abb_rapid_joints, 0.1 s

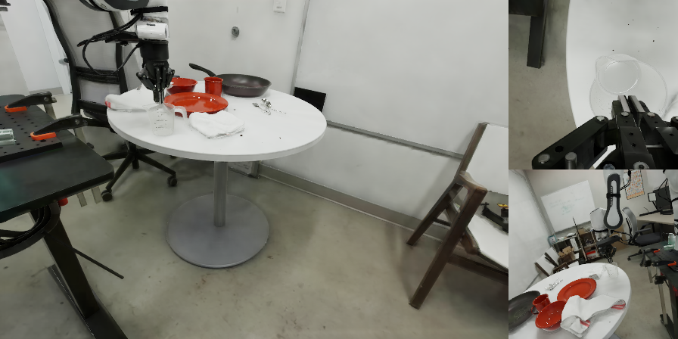R joints -19 18 6 -147 -12 164 76, 434 -86 110, -2 -1 -100, 98 21 -2, 5. Camera 16 -769 350, 69 50 -52, 63 -77 10
MoveAbsJ [-19.2,17.7,6.2,-146.5,-12.0,163.8,76.5], vmax, fine, tool0;
g_MoveTo 5.4;

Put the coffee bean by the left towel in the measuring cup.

MoveAbsJ [-20.2,17.3,6.8,-146.8,-11.2,164.3,75.3], vmax, fine, tool0;
g_MoveTo 0.3;
